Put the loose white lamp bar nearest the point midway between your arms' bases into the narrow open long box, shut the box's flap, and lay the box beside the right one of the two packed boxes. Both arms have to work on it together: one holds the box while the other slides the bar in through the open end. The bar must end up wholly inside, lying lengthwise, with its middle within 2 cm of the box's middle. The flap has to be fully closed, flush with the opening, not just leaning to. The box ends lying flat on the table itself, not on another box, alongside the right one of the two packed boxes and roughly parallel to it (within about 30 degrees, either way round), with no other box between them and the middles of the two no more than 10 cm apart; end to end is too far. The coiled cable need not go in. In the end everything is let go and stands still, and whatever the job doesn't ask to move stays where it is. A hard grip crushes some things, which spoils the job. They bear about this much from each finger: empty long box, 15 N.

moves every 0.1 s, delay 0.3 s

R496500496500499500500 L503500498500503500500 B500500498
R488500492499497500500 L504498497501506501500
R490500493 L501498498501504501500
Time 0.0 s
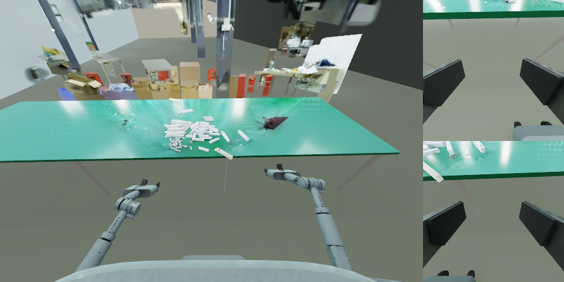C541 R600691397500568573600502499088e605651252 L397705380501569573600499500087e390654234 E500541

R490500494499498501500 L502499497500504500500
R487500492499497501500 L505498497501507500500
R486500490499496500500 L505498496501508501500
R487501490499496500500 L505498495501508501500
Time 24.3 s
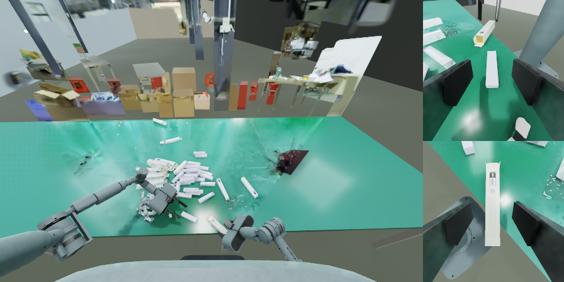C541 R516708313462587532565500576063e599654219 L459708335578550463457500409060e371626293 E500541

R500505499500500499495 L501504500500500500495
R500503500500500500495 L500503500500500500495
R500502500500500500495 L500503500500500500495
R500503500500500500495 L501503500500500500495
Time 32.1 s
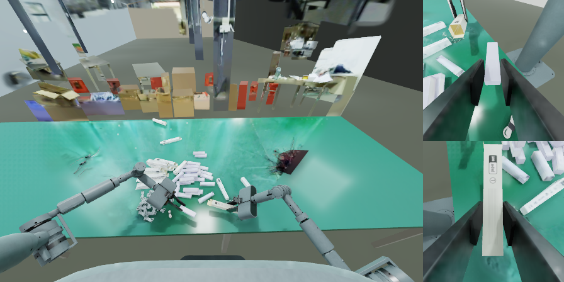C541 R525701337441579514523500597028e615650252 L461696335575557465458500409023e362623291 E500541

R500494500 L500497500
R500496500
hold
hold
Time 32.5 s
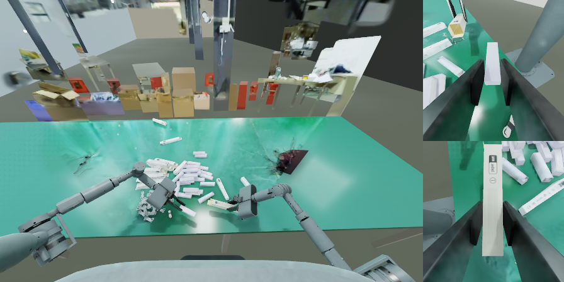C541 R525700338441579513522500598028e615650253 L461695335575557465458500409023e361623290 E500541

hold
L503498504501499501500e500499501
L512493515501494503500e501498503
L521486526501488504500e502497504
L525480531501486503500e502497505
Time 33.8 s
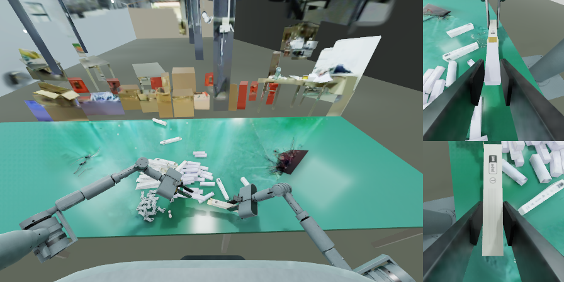C541 R525699338441579513522500598028e615650253 L472686350578560484480499402023e362621292 E500541

L503503499
L504504499
L504504499
L503504498
L503504498
L503503499
L502502500
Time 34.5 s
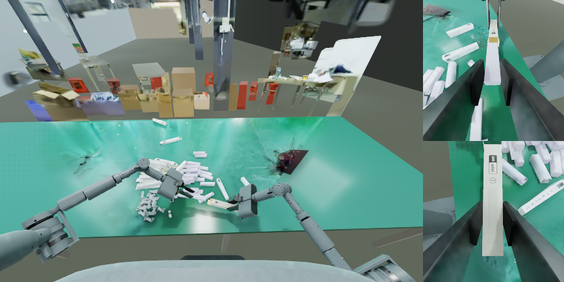C541 R525699338441579513522500598028e615650253 L474687350578560484480500402023e363622293 E500541

L502501499
L502501499
L502502499
L503502499
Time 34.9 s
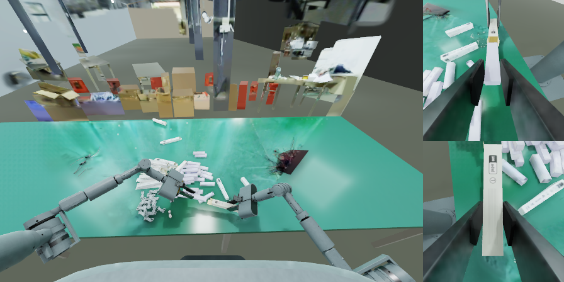C541 R525699338441579513522500598028e615650253 L475688350578561484480500402023e363622293 E500541

L503502499
L503502499
L503502499
L502501499
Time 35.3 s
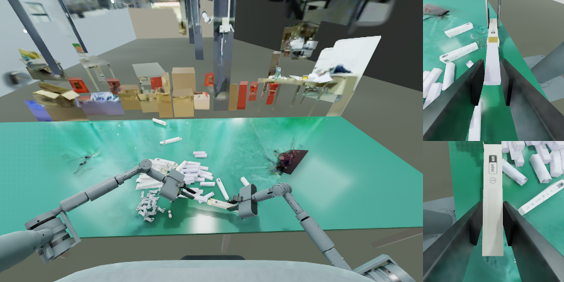C541 R525699338441579513522500598028e615650253 L476688349578560484480500402023e364622293 E500541

L502501499
L503501499
L503501499
hold
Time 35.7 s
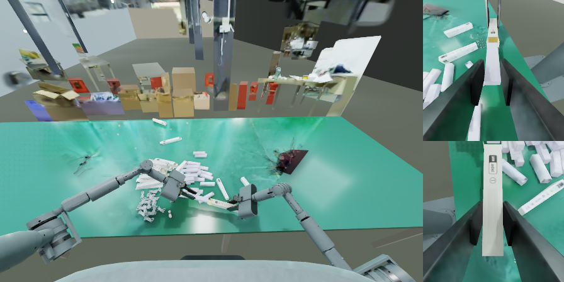C541 R525699338441579513522500598028e615650253 L477689349578560484480500402023e365623293 E500541

hold
hold
hold
L501501500
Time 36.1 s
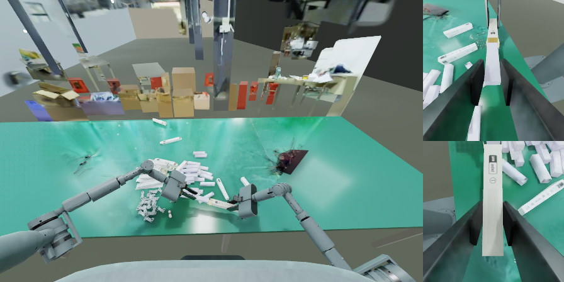C541 R525699338441579513522500598028e615650253 L478689349578560484480500402023e365623293 E500541

L502501499
L505502498
L507503498
L509503497
L510502497
L510502497
L511502498
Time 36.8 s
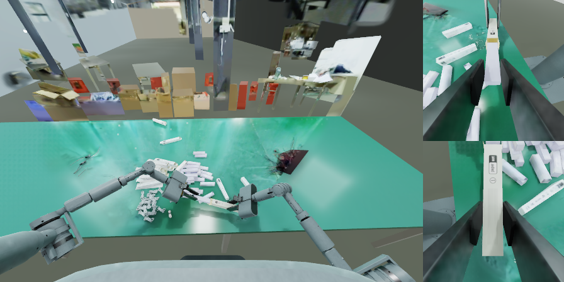C541 R525699338441579513522500598028e615650253 L480690348578561484480500402023e366624293 E500541

L512502498e512507499
L511502497e512507498
L509501497
L507501498
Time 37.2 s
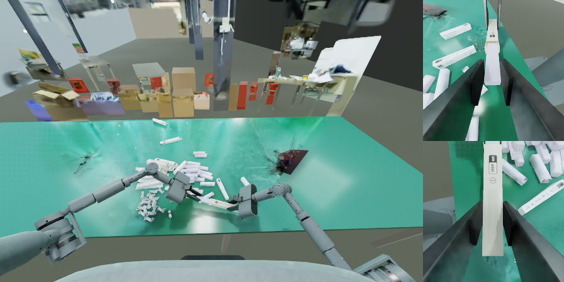C541 R525699338441580513521500598028e615650253 L485691347578561484480500402023e369625293 E500541

L508501498
L508501498
L506501499
L505501499
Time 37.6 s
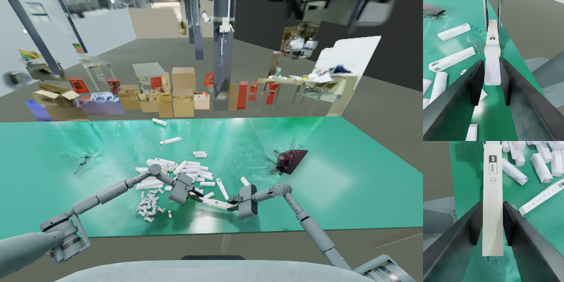C541 R525699338441580513522501598028e615650253 L488692346578561484480500402023e372627292 E500541

L506501498
L506501498e508505498
L505501499e509506497
L505501499
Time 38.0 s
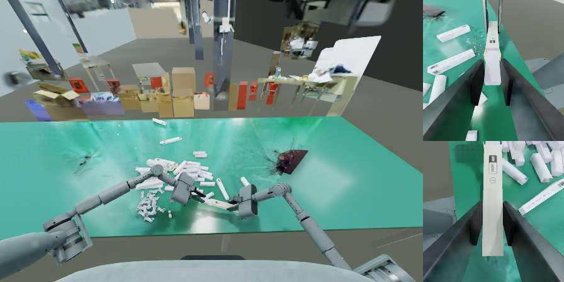C541 R525699338441580513522501598028e615650253 L490692346578561484480500402023e373628293 E500541

L503500499
L503500499
L503501499
L504501499
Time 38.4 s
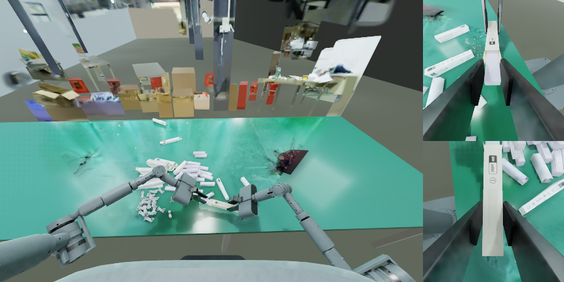C541 R525699338441580513521501598028e615650253 L492693345578561484479500402023e375629292 E500541

L504500499
L503500499
L503501499
L504501499
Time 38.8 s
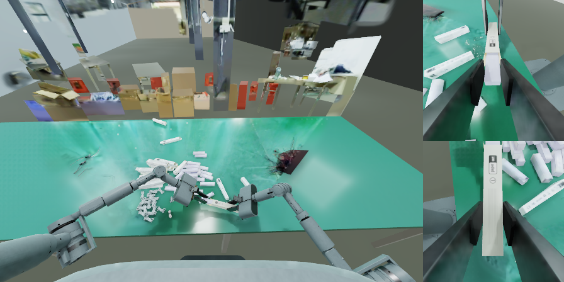C541 R525699338441580513521501598029e615650253 L494693345578561484480500402023e376629292 E500541

L503500499
L502500500
L503501500e507504499
L504501499e507504498
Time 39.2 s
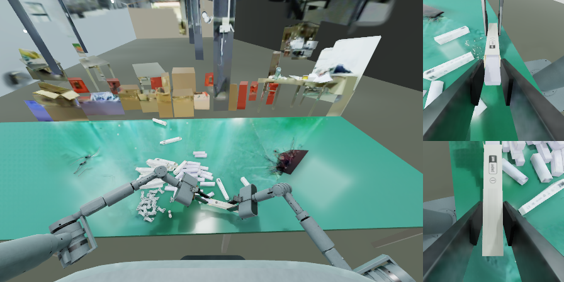C541 R525699338441580513522501598029e615650253 L495693345578560484480500402023e377630292 E500541

L503500499
hold
hold
hold
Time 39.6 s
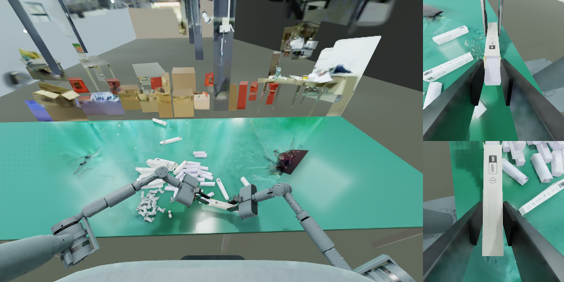C541 R525699338441580512521500598029e615650253 L496693344578561484479500402023e378631291 E500541

hold
L500500500499501500514
L499500500500501501512
L498500501
L497501501500500502500
L494502501500500505500
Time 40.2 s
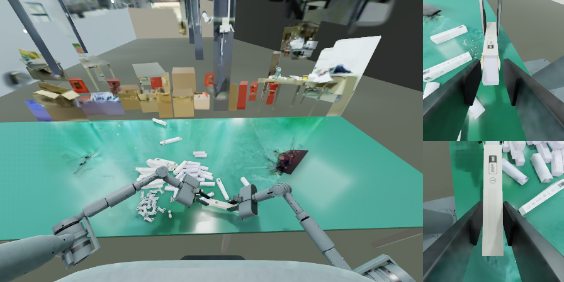C541 R525699338441580513521501598029e615650253 L496694344577561483479499402034e379631292 E500541

L492502502501500507500
L491502502502501507500
L491502501502501507500e502500501
L492502502501500506500e504502499
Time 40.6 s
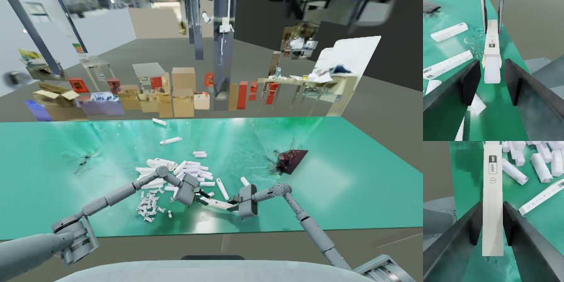C541 R525699338441580513521501598029e615650253 L495694344575564484480499402035e378630292 E500541

L495501501501500504500
L495501501501501504500
L495502501501501505500
L495501502501500505500e505502499
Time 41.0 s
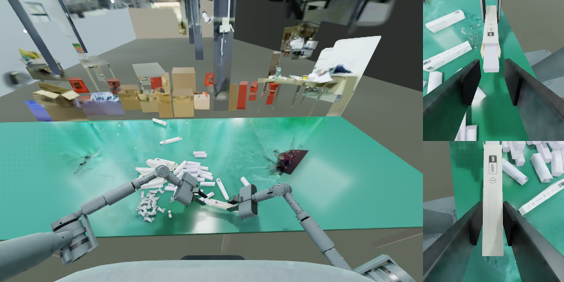C541 R525699338441580513521501598029e615650253 L491695345568572485479499402035e378629293 E500541

L494501501500500504500e506504497
L496501500500500503500
L497501501
L497501501500501502500
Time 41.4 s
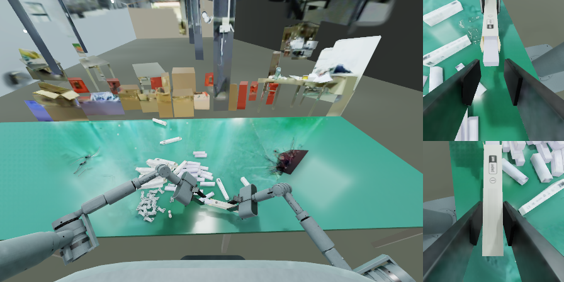C541 R525699338441580513521501598029e615650253 L489695345563576485478499402035e378629294 E500541

L496501501500501503500
L496501501501500503500e505504498
L496501500501500503500e506505496
L497501499500500503500
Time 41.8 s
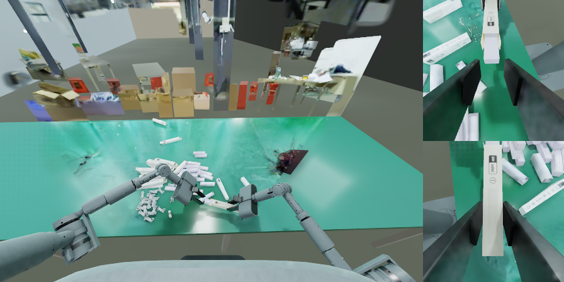C541 R525699338441580513521501598029e615650253 L488695346561578486479499402035e379629294 E500541

L497501501500500503500
L497502501500501503500
L498501501
L497500500501500502500e505504497
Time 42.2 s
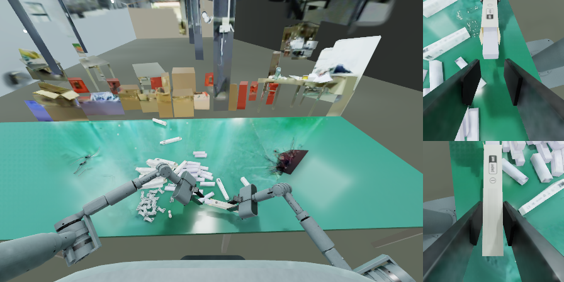C541 R525699338441580513521501598029e615650253 L486696346557581487479499402035e380630293 E500541

L496501500501500503500e505504497
L498501500500500503500
L498501501
hold
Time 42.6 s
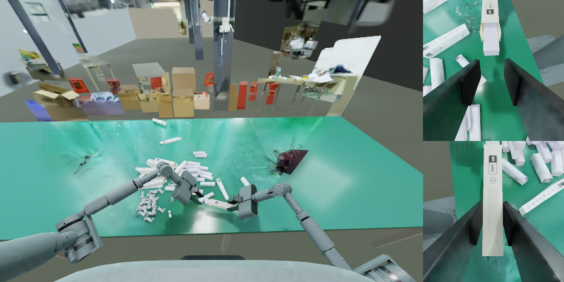C541 R525699338441580513521501598029e615650253 L485696346554583487478499402035e381630293 E500541

hold
hold
L501500499500500500464
L502500499500500500464
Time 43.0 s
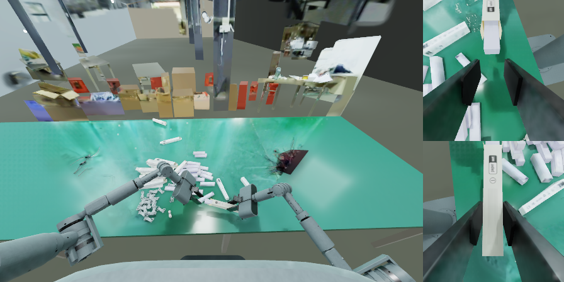C541 R525699338441580513521501598029e615650253 L485696347553584488479499402035e381630293 E500541

L506501498500500501481
L509502498
L511502497
L512502497e514507496
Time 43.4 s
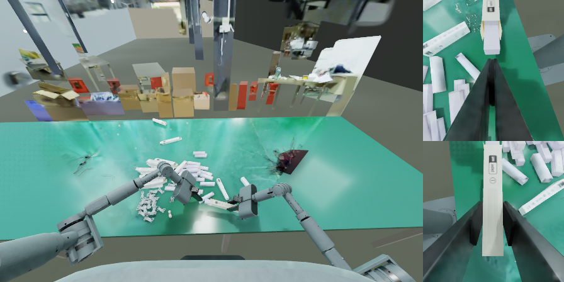C541 R525699338441580513521501598029e615650253 L485696347553584488479499402000e382630293 E500541

L513501497e515507496
L514501496
L513502497
L513502497
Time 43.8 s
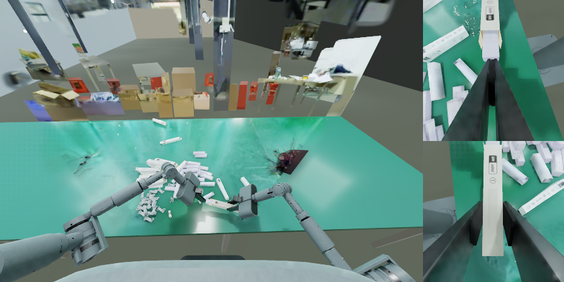C541 R525699338441580513521501598029e615650253 L490697345552584488478499402000e386632293 E500541

L512501497
L511502497
L509502498e512506495
L508501498e512506495
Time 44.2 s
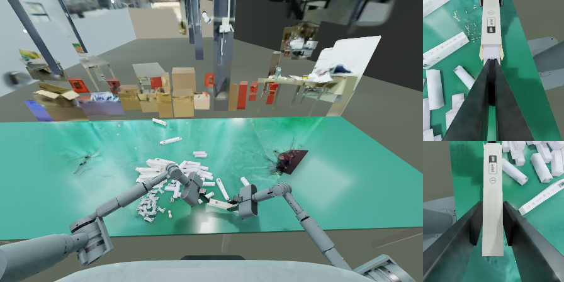C541 R525699338441580513521501598029e615650253 L495697344553584488479499402000e391633293 E500541

L508501498
L506501498
L502500499
hold
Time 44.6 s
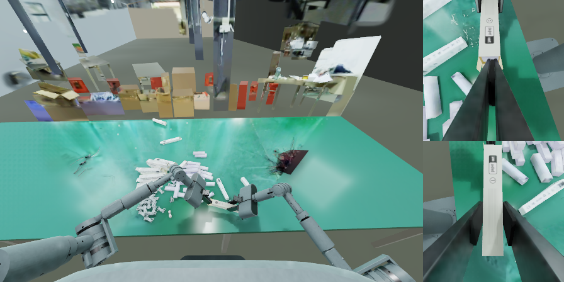C541 R525699338441580513521501598029e615650253 L499698343552584488478499402000e395634292 E500541

L496500501499500498500
L492500502499500497500
L491500502499500497500
L492500501499500494500
